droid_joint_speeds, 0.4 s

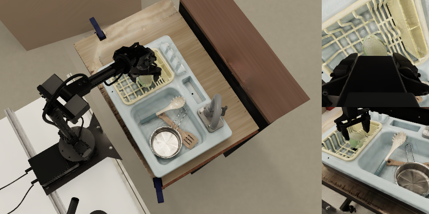R joints 16 3 26 1 59 -45, 276 72 104, -1 -1 -100, 87 -50 0, 56. Camera 110 -278 1031, 16 25 -96, 84 -54 0

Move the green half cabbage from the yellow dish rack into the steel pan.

[-0.01, 0.04, 0.03, 0.00, -0.07, -0.01, 0.00]
